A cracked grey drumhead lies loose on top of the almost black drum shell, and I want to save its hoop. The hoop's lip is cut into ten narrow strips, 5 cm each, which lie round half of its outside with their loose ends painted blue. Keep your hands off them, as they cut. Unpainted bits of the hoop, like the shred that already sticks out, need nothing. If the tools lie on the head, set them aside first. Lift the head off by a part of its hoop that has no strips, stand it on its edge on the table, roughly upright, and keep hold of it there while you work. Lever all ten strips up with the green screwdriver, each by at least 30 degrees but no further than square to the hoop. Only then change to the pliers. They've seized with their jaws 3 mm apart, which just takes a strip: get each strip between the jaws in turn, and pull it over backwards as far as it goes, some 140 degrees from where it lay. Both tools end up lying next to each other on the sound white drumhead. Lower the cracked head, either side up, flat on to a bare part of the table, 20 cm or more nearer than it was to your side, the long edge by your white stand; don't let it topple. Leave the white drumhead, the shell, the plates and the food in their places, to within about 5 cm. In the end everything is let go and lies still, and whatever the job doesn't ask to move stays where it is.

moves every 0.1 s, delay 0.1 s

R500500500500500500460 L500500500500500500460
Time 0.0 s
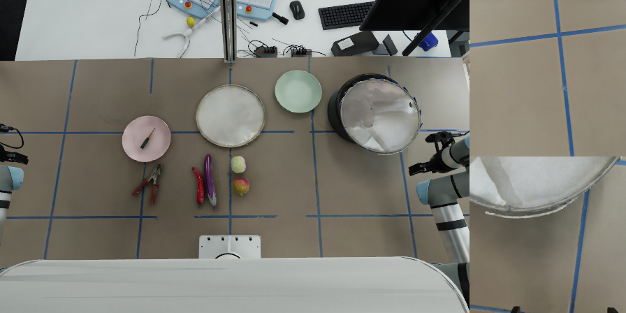C576 R678791310499600493599502511088 L282786318496600499599504490088

R500500500500500500460 L500500500500500500460
R500500500500500500460 L500500500500500500460
hold
R500500500500500500470 L500500500500500500474
R500500500500500500484 L500500500500500500489
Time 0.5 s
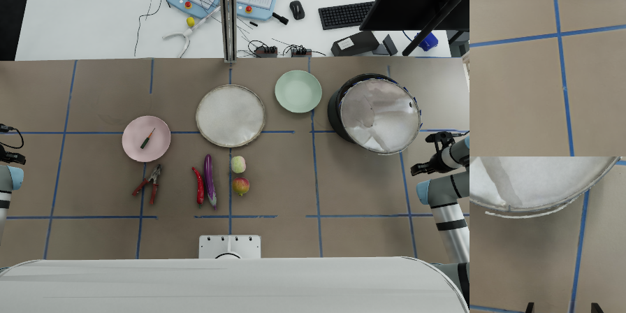C576 R678791310499600493599502511061 L282786318496600499599504490056

hold
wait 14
R502501500
R506502500500499497500
R514504500500498494500
R524506500499497490500
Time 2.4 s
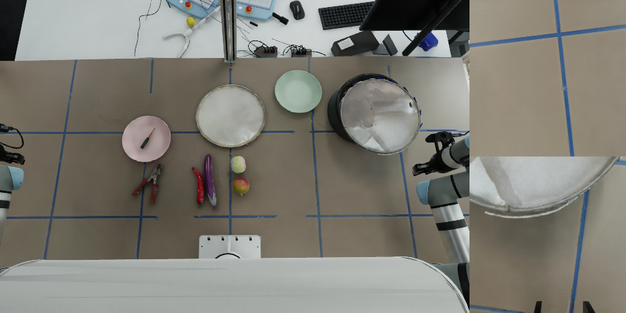C576 R678791310499600493599502511046 L282786318496600499599504490046

R534508500499495487500
R545509500499494483500
R555509501498492479500
R564507502498490475500
R571504503497489471500
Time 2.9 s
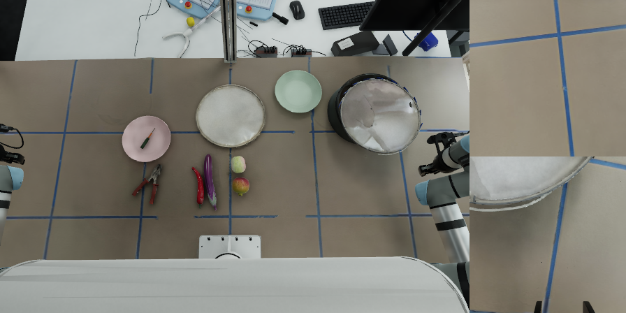C576 R689793310514599492598487517046 L282786318496600499599504490046

R577499504496487468500
R581493505495486465500
R584486507494485463500
R585478509493484461500
R584470512492483459500
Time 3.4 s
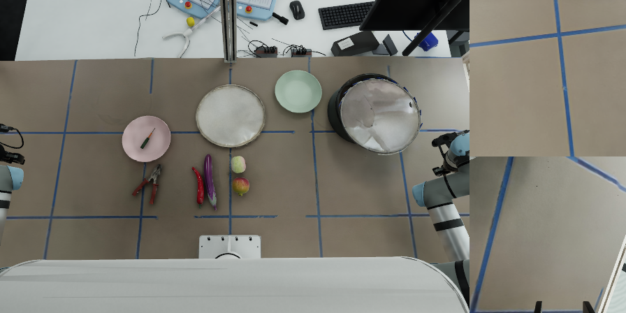C576 R712793311547588493585457530046 L282786318496600499599504490046

R581461515492482458500
R575454519491482457500
R569446522490482456500
R560441525489482456500
R551436528489482455500
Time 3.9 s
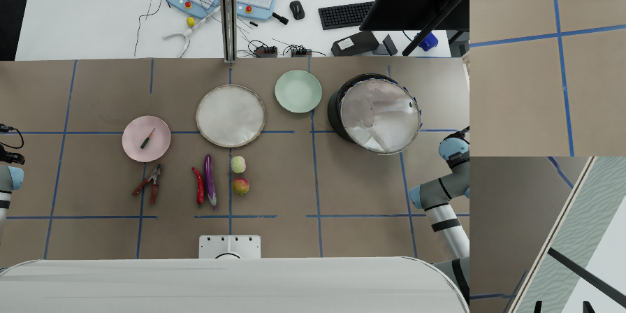C576 R737781316581559499552429548046 L282786318496600499599504490046

R540432531488482455500
R530430533488482456500
R519430534488482457500
R509431535488483458500
R499434535489484459500
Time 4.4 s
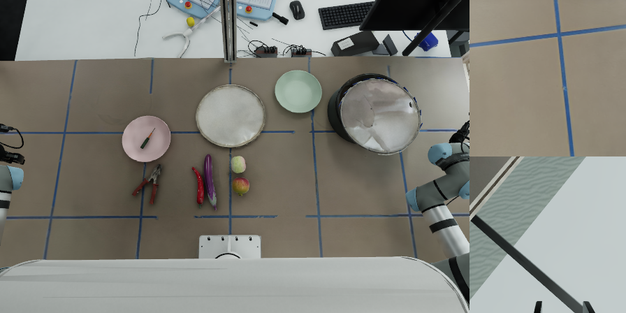C576 R748763324597521510511422562046 L282786318496600499599504490046

R491438534490485461500
R485443532490486463500
R479448530491488465500
R476454528492489468500
R474460525493490471500
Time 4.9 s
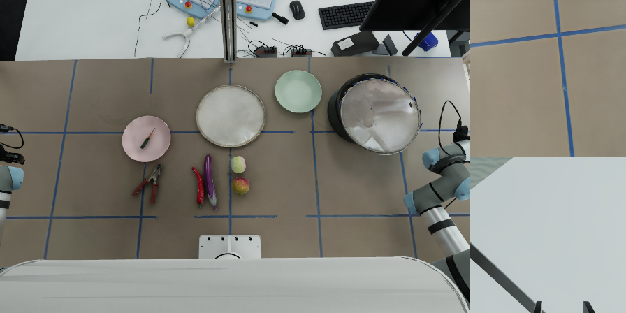C576 R746743335594479527466435568046 L282786318496600499599504490046

R474467522494491475500
R476474519495492479500
R480480515496494484500
R485486510497496488500
R490491506498498492500
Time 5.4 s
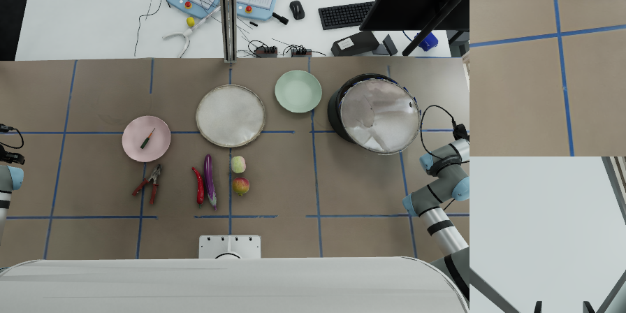C576 R739733342583459537446450568046 L282786318496600499599504490046

R494495503499499496500
R497498502
R498499501
hold
hold
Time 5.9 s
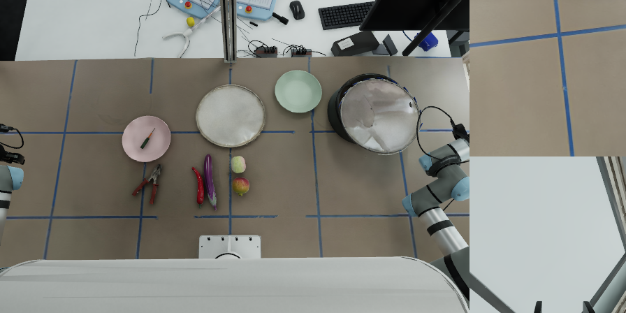C576 R738731343581455538442454567046 L282786318496600499599504490046

hold
R499499501500499499500
R498497502499499496500
R497495503498499492500
R496493504495499486500
R493491505493499481500
R488490508491498475500
R483490510490497470500
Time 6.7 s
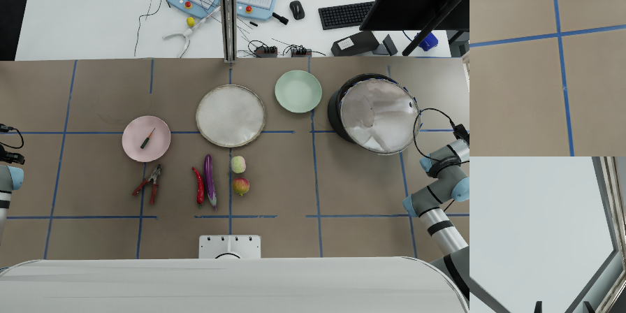C576 R736729344575448541437462568046 L282786318496600499599504490046

R477492512488496465500
R470497514486496461500
R463504515484495458500
R457513516483494455500
R451523516482493452500
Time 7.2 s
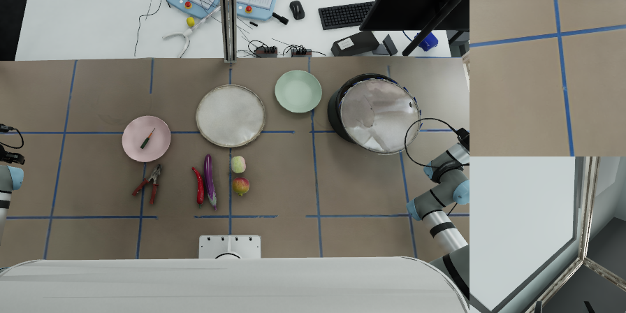C576 R728727348551431551426496567046 L282786318496600499599504490046

R447535515481491450500
R443548512480490449500
R442562508479488449500
R442575503479487449500
R445586497479486449500
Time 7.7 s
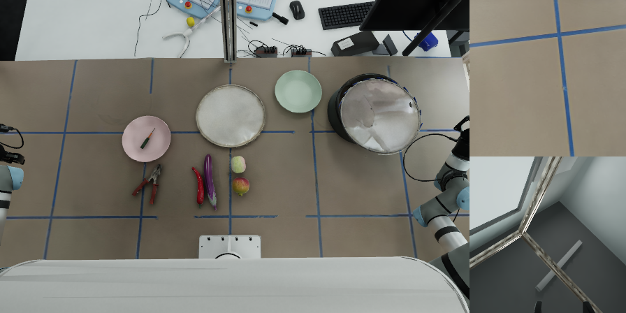C576 R711737353507427568431546556046 L282786318496600499599504490046

R450595490479485451500
R455602482479484453500
R461605475479483455500
R468606468480483458500
R476604462481483462500
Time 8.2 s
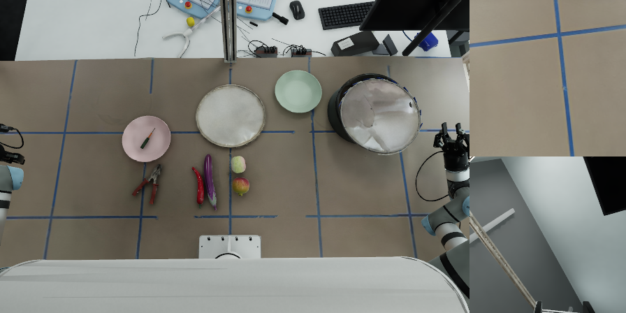C576 R695764350462451579458585532046 L282786318496600499599504490046

R483599458482484465500
R489591456483485469500
R494581457485486474500
R498569460487488478500
R500555466489490483500
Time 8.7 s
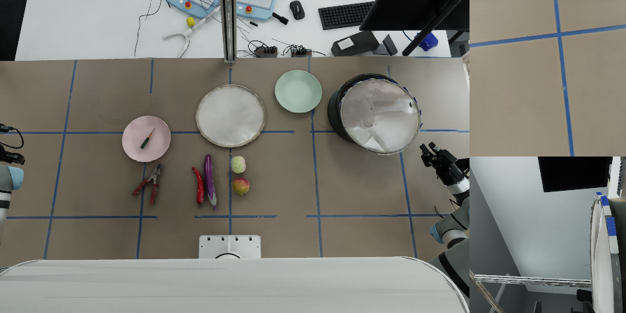C576 R689791340439481577486598513046 L282786318496600499599504490046

R502539474492493488500
R503525482495495492500
R503515489497498495500
R503508494499499497500
R503504497
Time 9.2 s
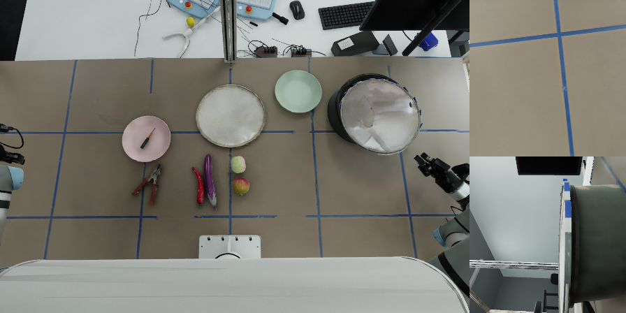C576 R688804332430497572499600503046 L282786318496600499599504490046

R503502498
R503501498
R503501499
R502500499
hold
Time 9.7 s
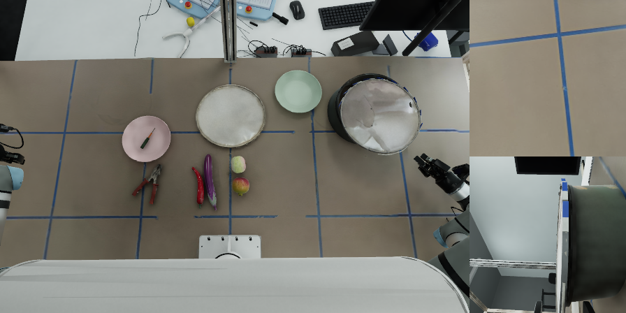C576 R689805331430498571501600503046 L282786318496600499599504490046

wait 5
R487501511499500501500
R460505533498499501500
R433507552497498500500
R425507556497497500500
R439505545498498500500
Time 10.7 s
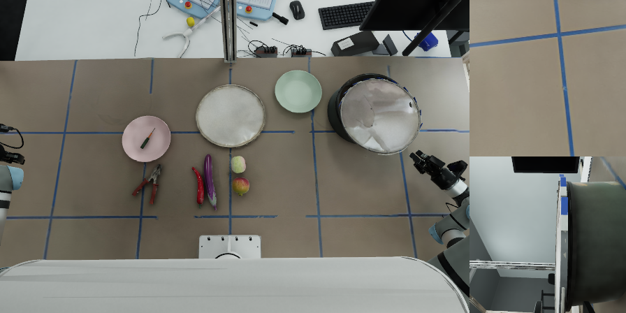C576 R682806337430499571500600502046 L282786318496600499599504490046

R458503529
R475502516
R487501508
R493501504
R496501502
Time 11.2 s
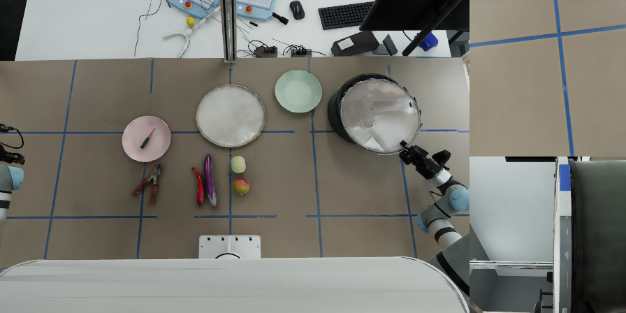C576 R670807345429500571500600500046 L282786318496600499599504490046

R497501501
hold
hold
hold
hold
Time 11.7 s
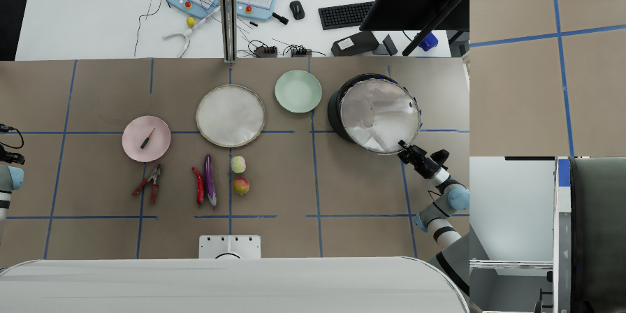C576 R669807346429500570500600500046 L282786318496600499599504490046

hold
R501499500500500500460
R501499500500500500460
R501499500500500500460
hold
R501500500500500500467
